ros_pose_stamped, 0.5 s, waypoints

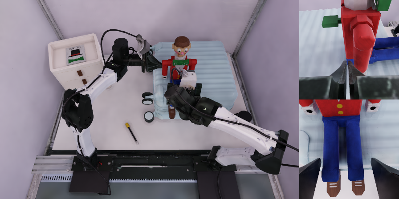R 246 -134 284, 90 -3 -43, -3 -100 -1, 84. L 386 -46 322, 0 -100 -3, -100 0 -4, 0. Camera -198 -24 971, 52 4 -85, 1 -100 -4
right_pose: {position: {x: 0.2457, y: -0.1343, z: 0.2844}, orientation: {x: 0.847, y: -0.015, z: 0.532, w: 0.006}}
right_gripper: {position: 0.0842}
left_pose: {position: {x: 0.3864, y: -0.0464, z: 0.3222}, orientation: {x: 0.498, y: -0.517, z: 0.502, w: 0.483}}
left_gripper: {position: 0.0000}

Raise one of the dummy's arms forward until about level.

right_pose: {position: {x: 0.2471, y: -0.1295, z: 0.2776}, orientation: {x: 0.847, y: -0.002, z: 0.532, w: 0.005}}
right_gripper: {position: 0.0852}
left_pose: {position: {x: 0.3941, y: -0.0639, z: 0.3098}, orientation: {x: 0.514, y: -0.507, z: 0.490, w: 0.488}}
